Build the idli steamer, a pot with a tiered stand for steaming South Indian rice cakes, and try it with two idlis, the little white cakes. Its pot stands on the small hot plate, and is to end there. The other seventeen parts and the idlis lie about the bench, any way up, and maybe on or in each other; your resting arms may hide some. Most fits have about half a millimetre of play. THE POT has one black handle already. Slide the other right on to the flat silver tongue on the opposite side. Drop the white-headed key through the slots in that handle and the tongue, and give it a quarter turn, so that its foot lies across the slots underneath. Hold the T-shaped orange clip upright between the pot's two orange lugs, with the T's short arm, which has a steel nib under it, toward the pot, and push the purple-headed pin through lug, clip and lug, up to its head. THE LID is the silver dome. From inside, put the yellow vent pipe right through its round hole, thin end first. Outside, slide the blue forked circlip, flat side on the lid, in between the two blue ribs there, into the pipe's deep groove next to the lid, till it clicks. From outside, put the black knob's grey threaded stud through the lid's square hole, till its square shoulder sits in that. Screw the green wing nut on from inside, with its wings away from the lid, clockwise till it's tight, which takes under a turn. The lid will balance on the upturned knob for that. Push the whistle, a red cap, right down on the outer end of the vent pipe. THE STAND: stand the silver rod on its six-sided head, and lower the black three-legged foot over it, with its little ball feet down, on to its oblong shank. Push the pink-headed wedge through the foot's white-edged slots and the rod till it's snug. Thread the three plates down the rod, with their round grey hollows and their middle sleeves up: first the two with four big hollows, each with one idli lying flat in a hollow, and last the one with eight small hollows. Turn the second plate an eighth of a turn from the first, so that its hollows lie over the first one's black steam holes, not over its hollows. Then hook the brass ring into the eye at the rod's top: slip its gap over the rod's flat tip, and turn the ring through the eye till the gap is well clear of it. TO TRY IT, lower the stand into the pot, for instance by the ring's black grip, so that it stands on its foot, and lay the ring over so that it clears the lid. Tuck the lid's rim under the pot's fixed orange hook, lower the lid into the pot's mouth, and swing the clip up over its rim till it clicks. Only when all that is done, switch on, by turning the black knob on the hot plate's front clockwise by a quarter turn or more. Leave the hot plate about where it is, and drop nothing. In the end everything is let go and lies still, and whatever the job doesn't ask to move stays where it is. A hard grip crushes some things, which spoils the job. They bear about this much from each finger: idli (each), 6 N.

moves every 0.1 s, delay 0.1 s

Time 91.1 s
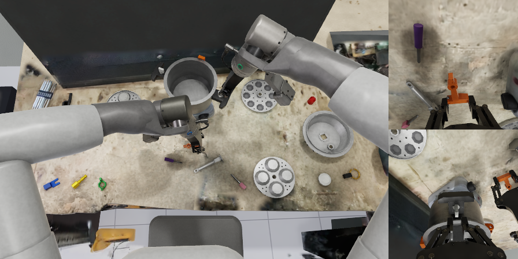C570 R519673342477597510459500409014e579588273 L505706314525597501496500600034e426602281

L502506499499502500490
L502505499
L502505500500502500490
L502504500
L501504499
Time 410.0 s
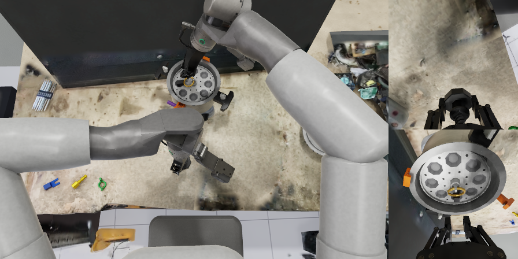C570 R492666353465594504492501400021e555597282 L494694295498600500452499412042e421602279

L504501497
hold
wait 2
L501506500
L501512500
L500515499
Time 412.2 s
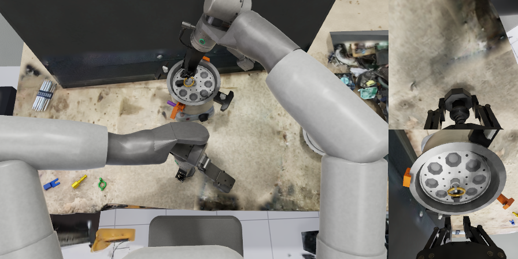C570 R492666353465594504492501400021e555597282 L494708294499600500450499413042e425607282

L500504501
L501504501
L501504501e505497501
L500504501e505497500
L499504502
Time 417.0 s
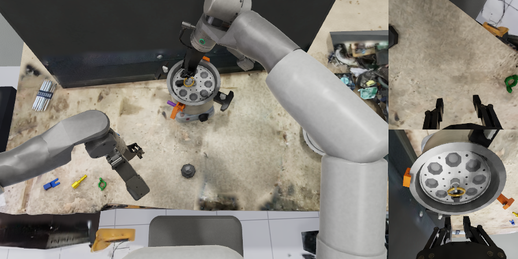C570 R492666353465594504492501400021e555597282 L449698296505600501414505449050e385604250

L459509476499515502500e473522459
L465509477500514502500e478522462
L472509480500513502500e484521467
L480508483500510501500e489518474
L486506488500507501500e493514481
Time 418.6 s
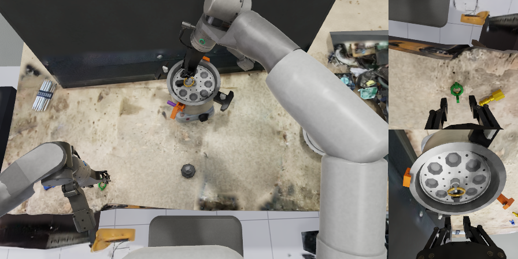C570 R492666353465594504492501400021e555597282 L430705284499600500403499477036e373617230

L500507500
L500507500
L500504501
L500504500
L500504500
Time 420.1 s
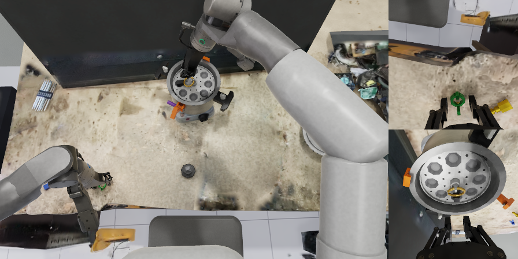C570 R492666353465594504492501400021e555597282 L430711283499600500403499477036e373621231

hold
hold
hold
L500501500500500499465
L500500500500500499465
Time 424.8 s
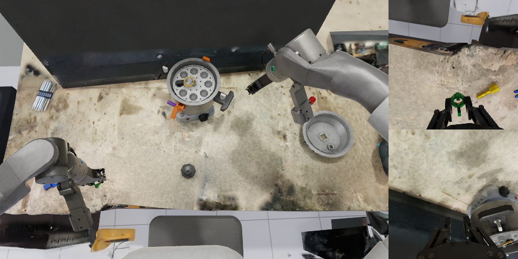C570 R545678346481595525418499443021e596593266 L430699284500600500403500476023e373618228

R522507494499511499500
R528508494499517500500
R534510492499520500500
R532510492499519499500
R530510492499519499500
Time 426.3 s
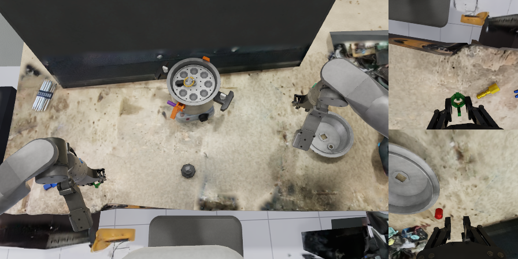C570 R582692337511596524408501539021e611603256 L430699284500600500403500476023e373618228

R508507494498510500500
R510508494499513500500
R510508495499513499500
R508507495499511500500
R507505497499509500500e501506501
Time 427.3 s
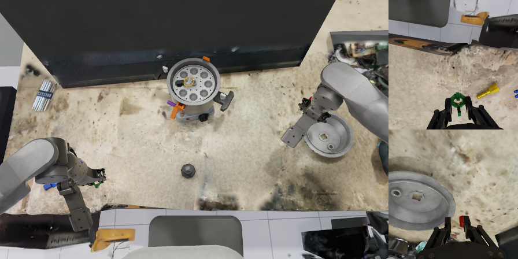C570 R588697333518597516425503566021e612605257 L430699284500600500403500476023e373618228

R504502499500504500500
R502501500
hold
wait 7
R500503500499499500500
R500506499499497500500
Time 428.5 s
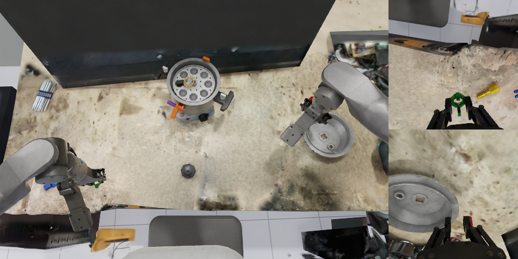C570 R589698333518597516427503568021e612606257 L430699284500600500403500476023e373618228

R499510499499495500500
R500512499499494499500
R500512499499495499500
R500509500
R501507501
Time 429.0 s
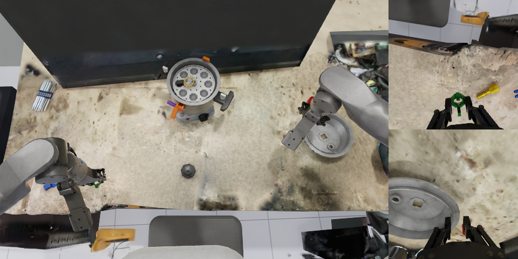C570 R589703332517597516422504563021e611607258 L430699284500600500403500476023e373618228

R501507501
R501507501
R501505500
R501504500
R500504501
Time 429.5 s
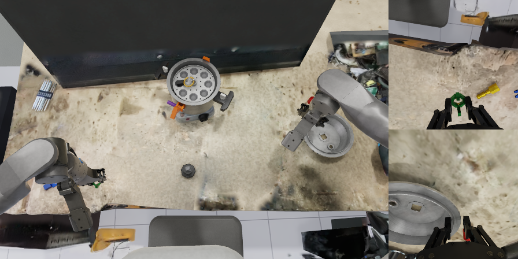C570 R589706333517597516422504563021e611608259 L430699284500600500403500476023e373618228

R500503501
Re502505500
Re502504499
hold
hold
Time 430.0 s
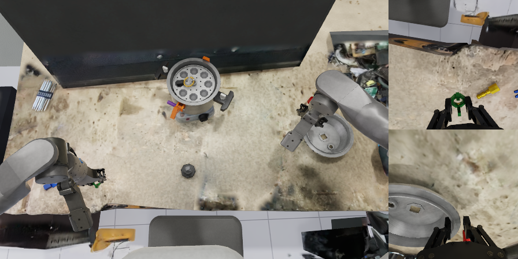C570 R589707333518597516422504563021e611609259 L430699284500600500403500476023e373618228

hold
R500499500500499500479
R500499500500499500479
R501500500500500500488
R500500500500500500488
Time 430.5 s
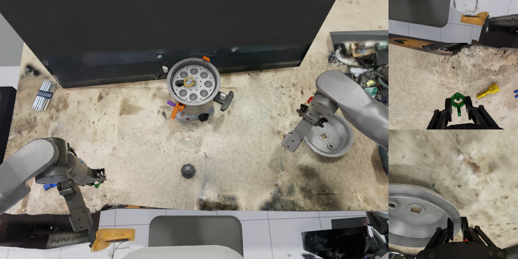C570 R589706333518597516422504562013e611609258 L430699284500600500403500476023e373618228

R500500500500500500488
R500497500
R500493500
R500485501
R498479501
R498476501
R497475500
R496482499
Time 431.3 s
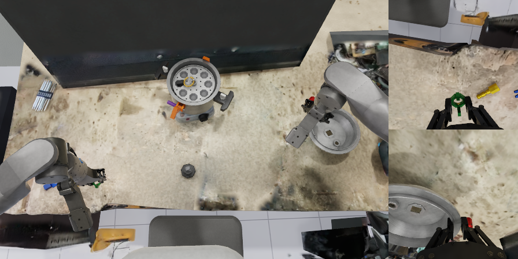C570 R590697333518597515422505563013e612607257 L430699284500600500403500476023e373618228

R496488500
R497495499
R497498499
R498500498
R498500499
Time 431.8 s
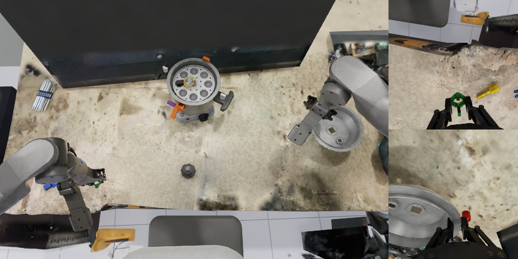C570 R590694333518597516422504563013e612605256 L430699284500600500403500476023e373618228

R497500499e498495500
R497500499e498495500
R498500499
hold
hold
hold
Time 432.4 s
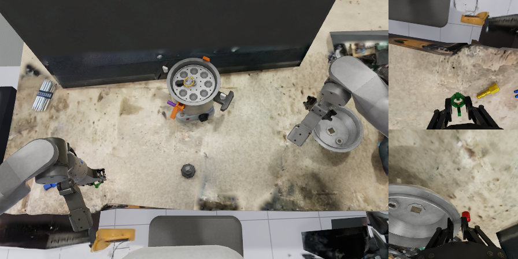C570 R590694333518597516422504562013e612605256 L430699284500600500403500476023e373618228

hold
hold
hold
L503498501500499499490e501498502
L512493503499496498490e503491510
L523487507499493497490e508481520
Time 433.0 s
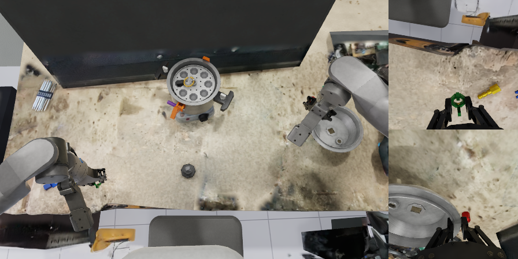C570 R589694333518597516422504562013e612605256 L432698283502600499404501474023e374615231

L531480511499490497490e513471527
L535476512499487498490e519463531
L536474513499484499490e525458531
L534474512500483501490e530455528
L529476512501482504490e533456523
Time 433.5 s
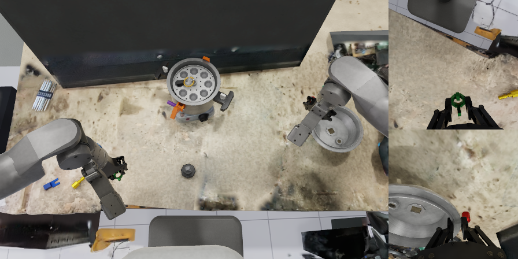C570 R589694333518597516422504562013e612604256 L451687288507600496414504449023e383599243

L524479510502483505490e534459518
L518483509502485505490e532465511
L511488507502488505490e526473507
L505493506502492504490e516484503
L501497503501497502490e506493501
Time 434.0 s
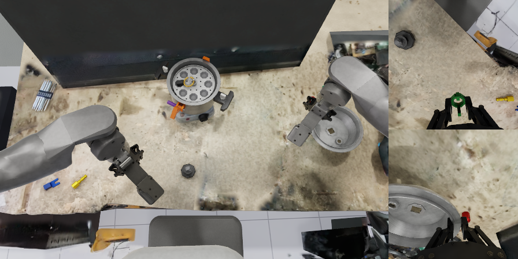C570 R589694333518597516422504562013e612604256 L460679291500600499429499430023e396584249

L500498502
hold
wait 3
R498499499500497500490
R495499497500495500490
R490499494500489500490
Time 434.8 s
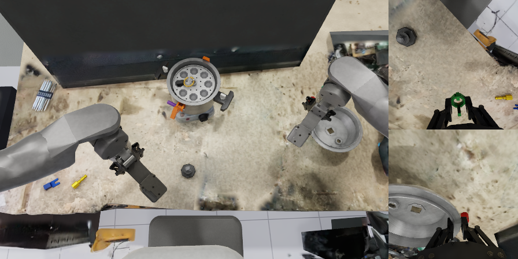C570 R588694333517597516420504559013e612604255 L460679291499600500429499429023e398582250

R487500491500485500490
R484500489500483501490
R483499488500481501490
R483499488500481500490
R482499488500481500490
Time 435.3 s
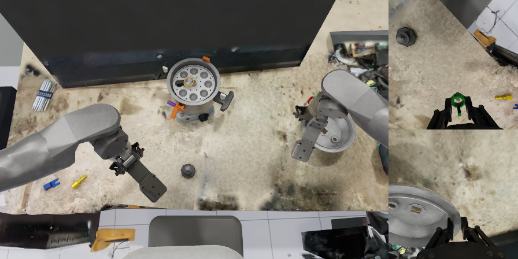C570 R579694327510597520405504531013e615604252 L460679291499600500429499429023e398582250

R482498488500481501490
R482498489501481501490
R482498489501482500490
R481498488500482500490
R482498489500481501490
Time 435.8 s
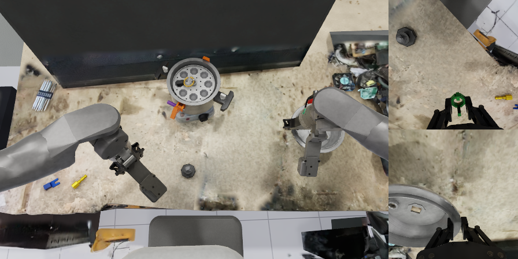C570 R570693321502597523400503496013e616605249 L460679291499600500429499429023e398582250

R482498489500481501490
R482499489500482500490
R481499488500481500490
R482499488500481501490
R482499488500481501490
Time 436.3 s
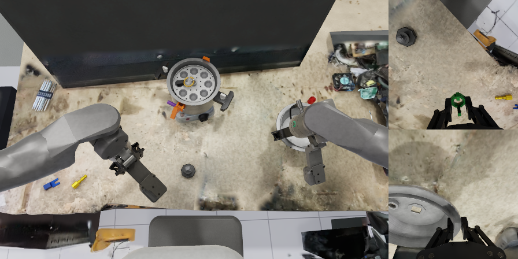C570 R560693315493597522408502461013e617606248 L460679291499600500429499429023e398582250

R482500488500481500490
R481500488500482500490
R481499488500482501490
R481499488500481501490
R482500488500481501490e496492503
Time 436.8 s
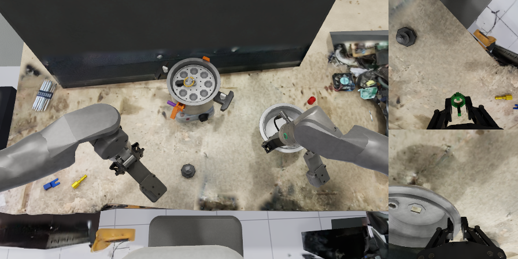C570 R550692309486597518427502432013e617607249 L460679291499600500429499429023e398582250

R482500487500481500490e494486504
R483498488500481499490
R482498489500481500490
R482499489500481500490
R481498489500481500490e488480507
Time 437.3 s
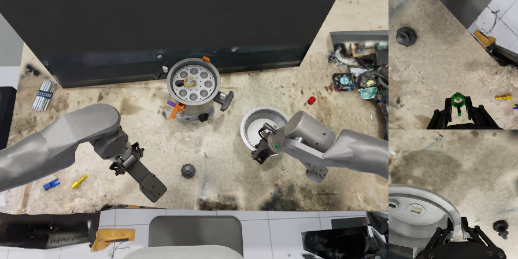C570 R540692303480597511455501411013e614603252 L460679291499600500429499429023e398582250

R481499489501481500490e486478507
R484499490501481499490
R483499489500482500490
R482499489500481500490
R483499489500481500490
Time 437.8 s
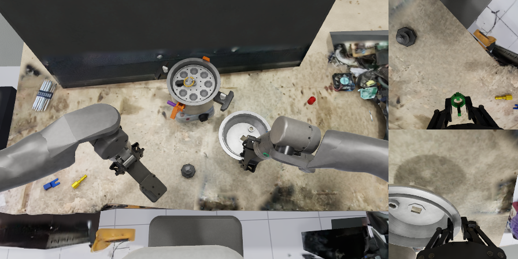C570 R530692297476597504488501401013e608596256 L460679291499600500429499429023e398582250

R483499489501481500490
R483499489501481500490
R482499488500481500490
R482499489500481500490
R481499491501481500490e487498512
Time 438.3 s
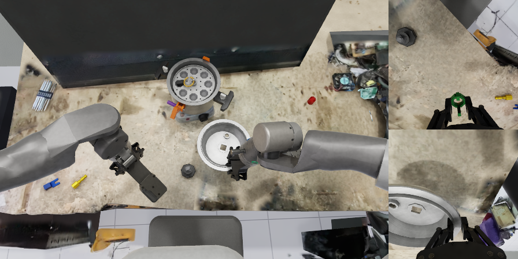C570 R521691289476597494524500403013e601592261 L460679291499600500429499429023e398582250

R481498493501482500490e486499512
R480498492500482501490
R481499492500482501490
R483499493501483501490
R489499498501489500490
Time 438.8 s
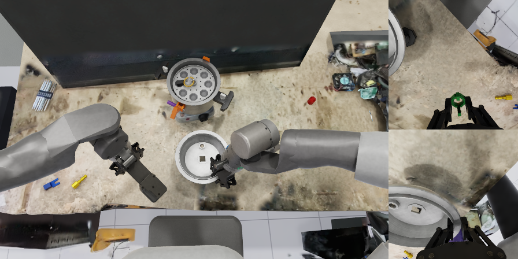C570 R512691283479597487555501416013e594591267 L460679291499600500429499429023e398582250

R491499499501492500490
R490500499501491501490
R490500498500491501490
R493500500500494500490e487492503
R494501502501496500490e488491501
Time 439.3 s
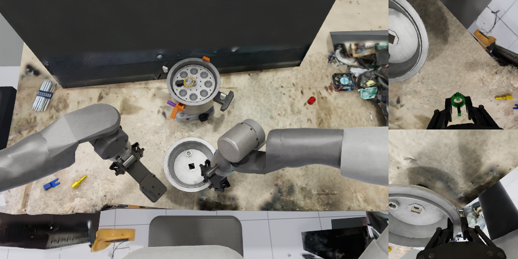C570 R508691280481597483567500426013e589589269 L460679291499600500429499429023e398582250

R496503504501498500490
R496504503501498501490
R497504503
R499504503
R499504503
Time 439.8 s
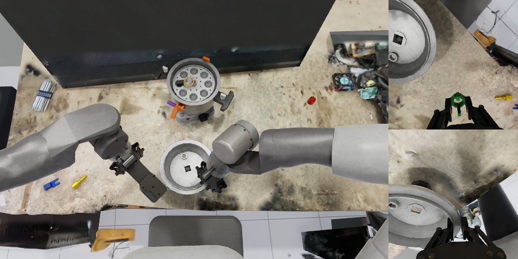C570 R506693280481597483570501429013e585588270 L460679291499600500429499429023e398582250

R499503503e495497501
R499501503e496496500
R500499504
R499499504
R499499503
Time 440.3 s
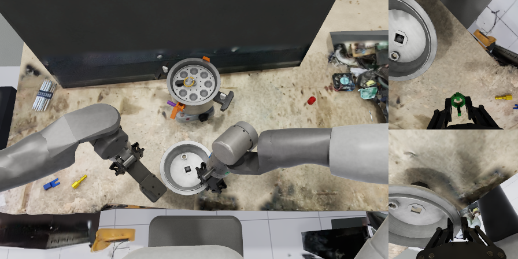C570 R506694280481597483570501429013e584587270 L460679291499600500429499429023e398582250

R499499503
R499499503
R500500503
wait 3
R500501501
R499503500500502500490
R500503500
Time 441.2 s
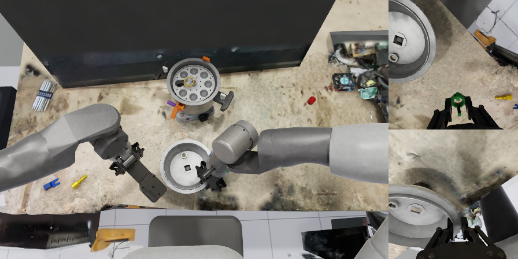C570 R506694281480597484569502428013e584587270 L460679291499600500429499429023e398582250

R500501498
R500500498
R500500498
R500501498
R500501498
hold
R500500498
R500501497
R500501498
R500501498
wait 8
R500500499
hold
R500501499
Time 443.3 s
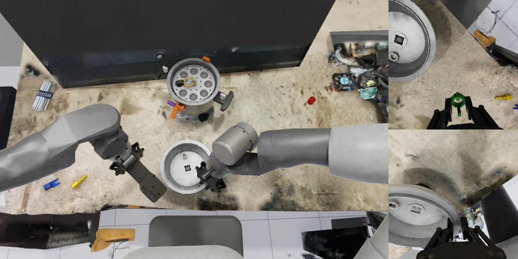C570 R506695280481597484569502427013e585588271 L460679291499600500429499429023e398582250

R500501499500500501490
R500501499
R500501500
hold
R500501501
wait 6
R500500501
R500501501
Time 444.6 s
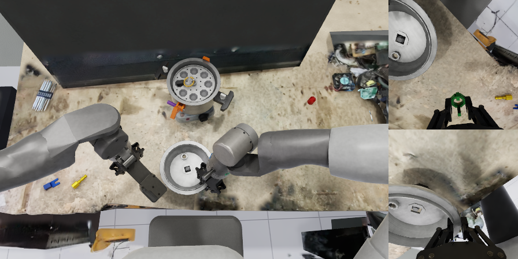C570 R506695280480597484569502427013e585588271 L460679291499600500429499429023e398582250

R500502501
R501503501
R501503501
R501503501
R501503501
R501502501
R501502501
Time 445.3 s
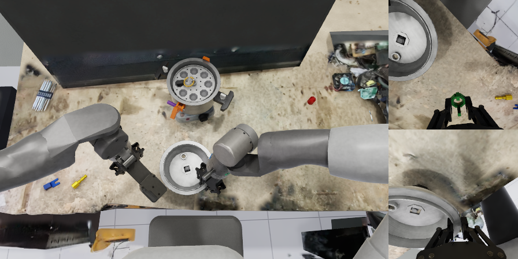C570 R506696280479597484569503427013e585589271 L460679291499600500429499429023e398582250

R501502501
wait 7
R501501500
R501500500
R501499500
R501498500
R501498501
R500497500
R500497500
R499497500
R499497500
R499497500
R498497500
R498497500
R498498500
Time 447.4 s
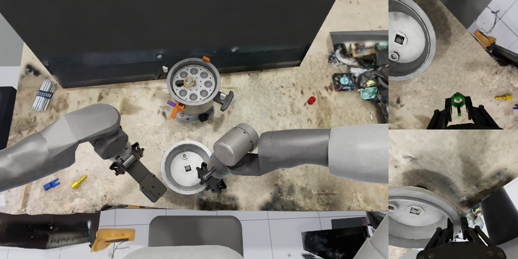C570 R506696280480597484569502427013e585588271 L460679291499600500429499429023e398582250

hold
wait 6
R500499501499500499490
R500499501498501498490
hold
R500500501498501499490
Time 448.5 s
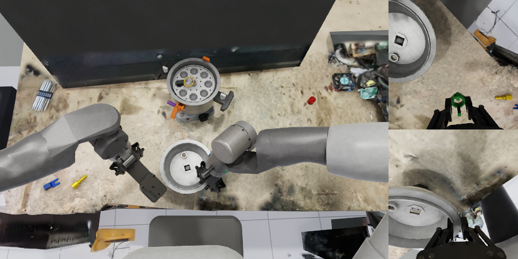C570 R506695281481597483568500427013e584588271 L460679291499600500429499429023e398582250

hold
hold
R500502499
R500502499
hold
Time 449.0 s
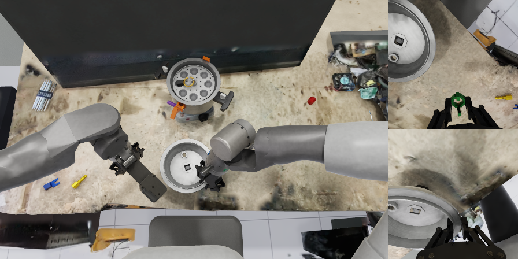C570 R506695281481596481568499426013e583589272 L460679291499600500429499429023e398582250

R500501500
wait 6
R501501500
hold
R500501500
R500501500
R500502500
R500502500
R500502500
R500502500
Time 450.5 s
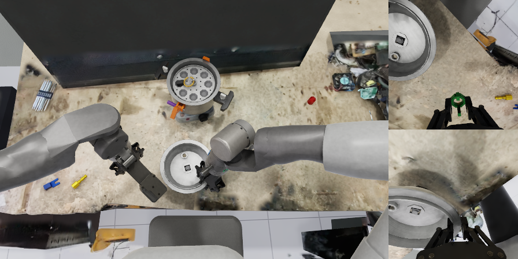C570 R506696281481596481567499426013e583589272 L460679291499600500429499429023e398582250

hold
R500501500
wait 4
R501501500
hold
hold
R500501500
R500502500
R500502500
R500502500
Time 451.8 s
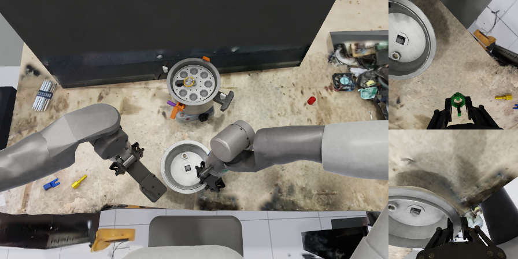C570 R506697281481596481567499426013e583590272 L460679291499600500429499429023e398582250

hold
R500502500
R500502500
hold
hold
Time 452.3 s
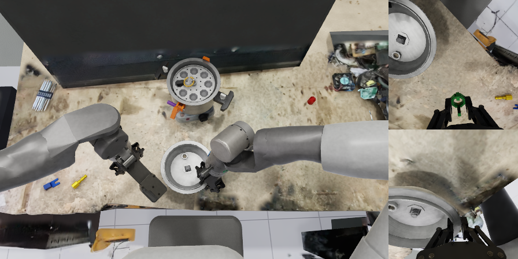C570 R506698281481596481568499426013e583590273 L460679291499600500429499429023e398582250

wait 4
R500501500500500499514
R500501500500500499509
R500500500500500500506
hold
hold
hold
R501496501
R502492502
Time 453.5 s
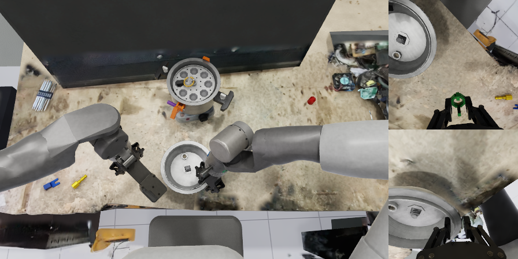C570 R506698281482597481568498426021e583589272 L460679291499600500429499429023e398582250

R503482504
R504475505
R502478506
R501484505
R500492502
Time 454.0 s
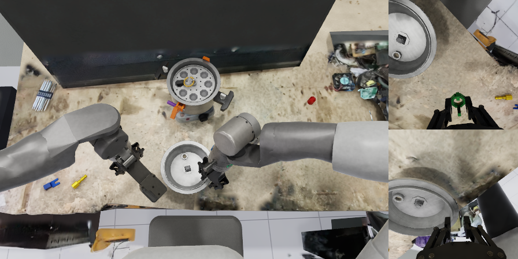C570 R508689282482597481568498427021e585586269 L460679291499600500429499429023e398582250

R500497502
hold
hold
R500498503498502501500
R500497505496504502500
R500496510492508503500
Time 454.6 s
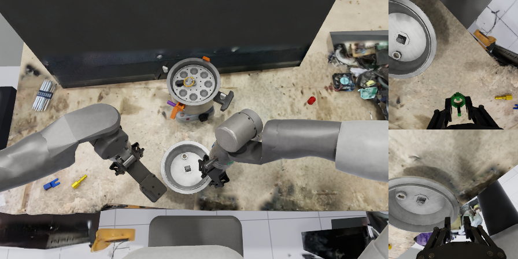C570 R508688284480596479566498425021e586587269 L460679291499600500429499429023e398582250

R500494513489512504500
R500494517488514506495
R500495517487514506495
R501496517486514506500
R501495517487514506500
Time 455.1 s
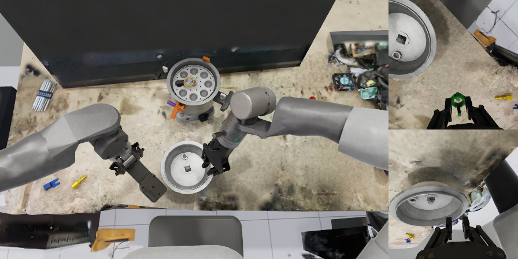C570 R507685290465587465549485414017e590593271 L460679291499600500429499429023e398582250

R501496518487514506500
R501497517487514505500
R501498516486514505500
R502497516486514506500
R502498516487514506500
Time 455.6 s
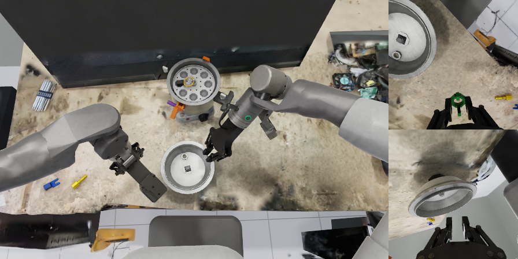C570 R507682298446572456529467410017e592601273 L460679291499600500429499429023e398582250

R502499516487514505500
R501499515486514505500
R501500514486514506500
R501501513487514506500
R501501512487514506500
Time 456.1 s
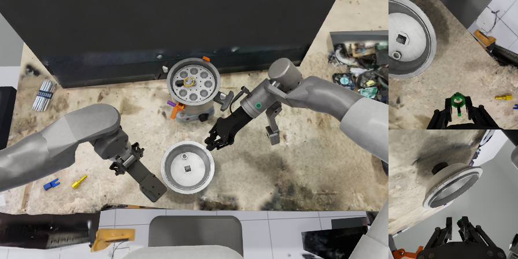C570 R508681306429555456511447416017e594609274 L460679291499600500429499429023e398582250

R501501512486514506500
R502502511486513506500
R502503510487513505500
R502504509487514505500
R502505508487514506500
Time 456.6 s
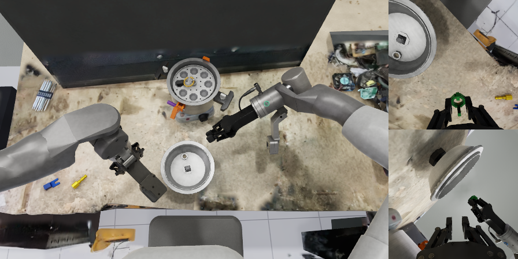C570 R508681311414537465499429430017e598617273 L460679291499600500429499429023e398582250

R502506507486514506500
R502507506486514506500
R502507504486513506500
R500508500486512506500
R499508499486513506500
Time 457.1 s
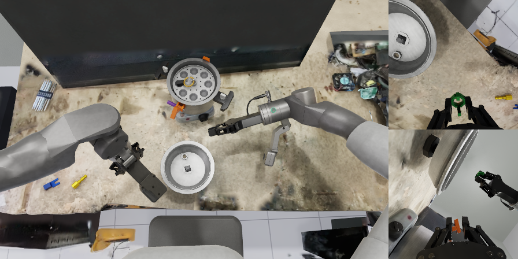C570 R509684315404520482492414450017e603625269 L460679291499600500429499429023e398582250

R500509497486513506500e515518485
R500510495486512506500e515518485
R499510494486513506500
R499511493486513506500
R500512491486512507500
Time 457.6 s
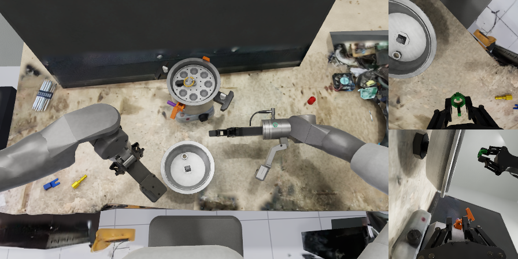C570 R509689315400508503492404475017e609631263 L460679291499600500429499429023e398582250

R499513490487511506500
R498510491491507503500
R498507491494505503500
R499506493494505503500
R499507492494505502500
